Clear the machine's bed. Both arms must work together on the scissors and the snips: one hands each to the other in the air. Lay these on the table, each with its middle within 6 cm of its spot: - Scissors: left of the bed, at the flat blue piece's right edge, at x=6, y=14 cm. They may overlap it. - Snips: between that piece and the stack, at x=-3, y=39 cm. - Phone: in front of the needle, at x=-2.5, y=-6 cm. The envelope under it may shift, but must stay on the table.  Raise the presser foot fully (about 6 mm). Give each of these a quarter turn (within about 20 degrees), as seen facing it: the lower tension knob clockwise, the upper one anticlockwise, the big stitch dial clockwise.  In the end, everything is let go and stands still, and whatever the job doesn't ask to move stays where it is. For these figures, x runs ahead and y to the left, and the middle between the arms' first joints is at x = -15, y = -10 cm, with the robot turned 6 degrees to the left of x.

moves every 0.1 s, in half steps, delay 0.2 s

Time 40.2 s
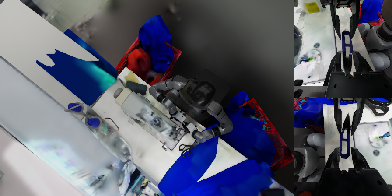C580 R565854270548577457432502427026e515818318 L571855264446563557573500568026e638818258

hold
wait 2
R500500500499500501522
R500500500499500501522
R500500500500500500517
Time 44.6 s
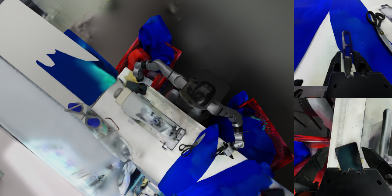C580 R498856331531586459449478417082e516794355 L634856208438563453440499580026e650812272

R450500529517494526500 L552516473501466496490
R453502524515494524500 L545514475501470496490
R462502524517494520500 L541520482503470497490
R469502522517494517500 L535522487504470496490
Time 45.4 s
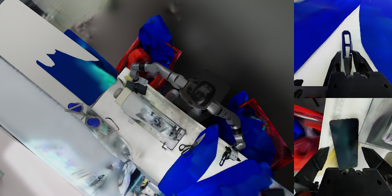C580 R484857335513595472463478409082e513796351 L647861199458564436416499554025e647814269

R486500508513494510500 L511514500501492499490
R483500508511494511500 L511516503503494497490
R484500507510494510500 L508514503
R486498511511494509500 L510512501501496496490
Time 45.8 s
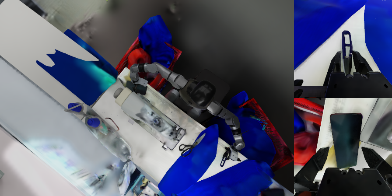C580 R482859335509597478470482406082e513795351 L648863198462563433412498548025e646816268

R487496510508498506500 L508510503
R493496510504500504500 L507506504
R491494511 L506502503501500496518
R494494511 L506502503501502496518
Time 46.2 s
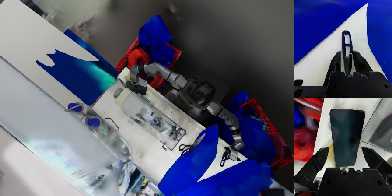C580 R481859335507598482475484404082e513794350 L649864198464564432411498546025e646817268

R491492511 L506502503503500497514
R496496507 L507502504
R496496504 L504500501
hold
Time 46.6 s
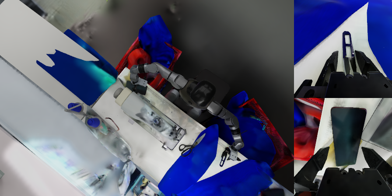C580 R480859335505598483475485404082e513794351 L649865198464564432411499546041e646817268

hold
hold
hold
hold
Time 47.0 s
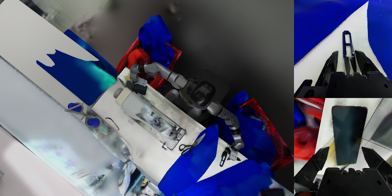C580 R480859336505598483474485404082e513794350 L649865198464565433411499546042e646816268

hold
R494512500500502503500 L499476501500502500500
R490524499500502506500 L496450501
R490526499 L465440504491508503500
R493520496 L433448509487514507500
R496512496 L418454514484518510500
R500510497506500497500 L416460518487516510500
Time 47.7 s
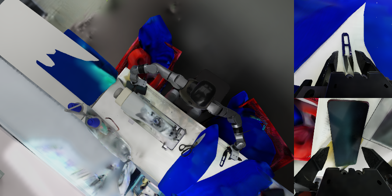C580 R479861335502598482474484405082e512796350 L647859200464566434413501549042e649813272

R501510499509500497500 L415462519487516510500
R503510497507500496500 L416466524489516508500
R503510497509500497500 L419468526487516507500
R503508494510500496500 L421470528487514507500
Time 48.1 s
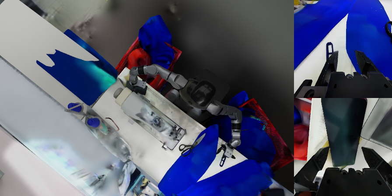C580 R478862334502599484474486404082e512797348 L633854204454561435419501558042e651813279

R504508499513500496500 L422472529490514507500
R504510496511500494500 L419476532491514508500
R504510499511500494500 L421482536493514507500e491520523
R503510497511500494500 L422486538493512507500e489524523
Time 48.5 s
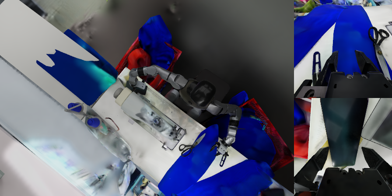C580 R477862333504599490474492404082e511798347 L620850209447556437425503566042e652814283

R504508499510500496500 L425488538493510504495
R503508497509498497500 L423492539493510504495
R503506494 L423494542494510506500
R503506494 L450496527496506504500
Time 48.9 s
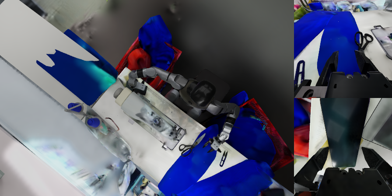C580 R477863333506600496473497404082e510799345 L608848215441552439429503571040e650816286

R501506499 L450498529497506503500
R504506499 L442500535497506503500
R504504499 L426502545497508506500
R504504499 L425504546497508506500
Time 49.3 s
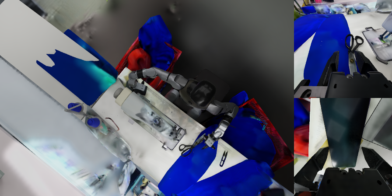C580 R477863332506600498474499404082e510800344 L596848221437550441433503575037e649818287

L425508546497506506500
L425510549497506506500
L426514550499504507500
L428516552499504507500
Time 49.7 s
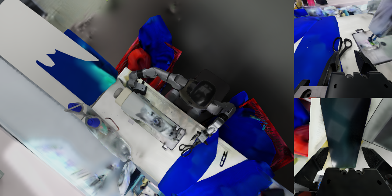C580 R478864332506600498474500403082e510800344 L584849228433548443437503577037e646822288

L428518552499504507500
L429520550499502507500
L433520546500502508500
L443520539500500508500
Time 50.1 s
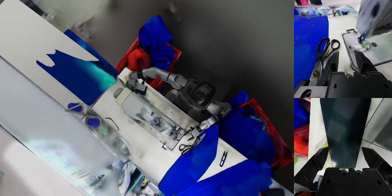C580 R478864332506600498474500403082e510800344 L574853235431547444438502578037e642827289

L453514532499500507500
L462508527499500507500
L467504521499500507500
L472504517499500507500
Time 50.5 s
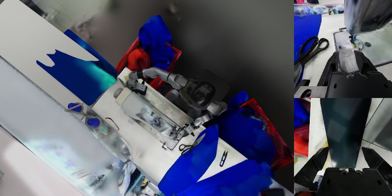C580 R478864332506600498474500403082e510800344 L565858241431546444438501578037e636831291

L473502513499500510500
L476500513499500510500
L477498511499500510500
L477496511499500507500
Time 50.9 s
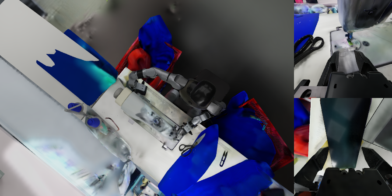C580 R478864332506600498474500403082e510800344 L562861243431545443437501578037e634832292

L476496510499500507500
L476494510499500507500
L480492511499500507500
L482490510500500508500
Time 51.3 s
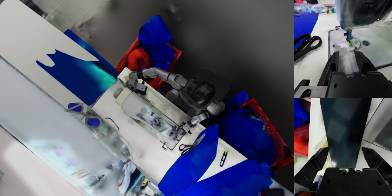C580 R478864332506600498474500403082e510800344 L560863244431544442437502577037e633833292

L483486508500500508500
L486486508500502508500
L486486508499502507500
L486486508500502508500
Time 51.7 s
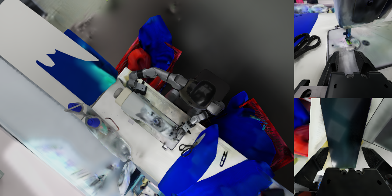C580 R478864332506600498474500403082e510800344 L560863244431543442436502577037e632833292

L489490506
L493492504
L496496501
L497496500
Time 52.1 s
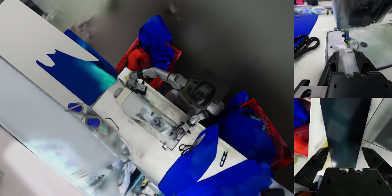C580 R478864332506600498474500403082e510800344 L559862245430541442436500577037e632833293

hold
hold
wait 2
R500500500500500500476 L492504494
R500500500500500500476 L480506489
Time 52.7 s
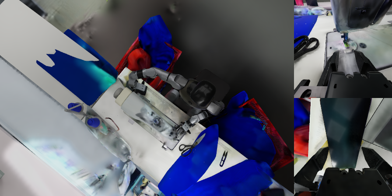C580 R478864332506600498474500403082e510800344 L558861245429541442437500577037e632833293

R499500499500502500480 L475514483
R500500500500502500480 L475520483501500499500
R506488503500508497480 L476520481
R510476507497514494490 L479518481
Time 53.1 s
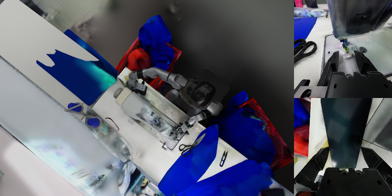C580 R478864332506600498474500403079e510800344 L554861242428539442437500578037e628835291

R520470511496524487490 L489512486
R523466511493534487490 L497508494
R534466509489538483490 L503506497500500500463
R542468503486538480490 L503504497500500500463
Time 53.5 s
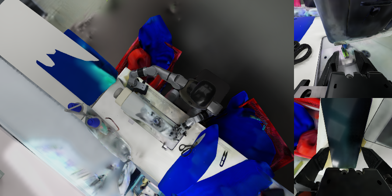C580 R481862335512599498465502407079e511797347 L550863240428539442437500578037e624837288

R555470485479532476490 L500504500500502500477
R562472478475528474490 L497504503501502499485
R570480465473518473490 L497504503501502499485
R570486454472512474490 L497502503501502499485
